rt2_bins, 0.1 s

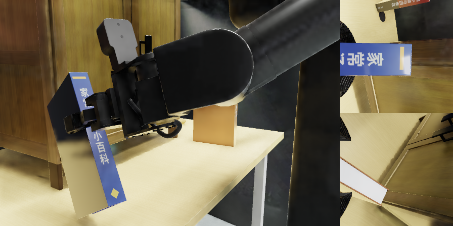R 193 -325 290, 48 48 -73, 66 -75 -6, 76. L 209 326 207, 89 -27 -36, -29 -96 -1, 35. Camera -248 726 352, 53 -82 -20, -84 -54 0

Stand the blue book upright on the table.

0 131 122 129 129 142 122 73 133 136 127 125 118 139 255
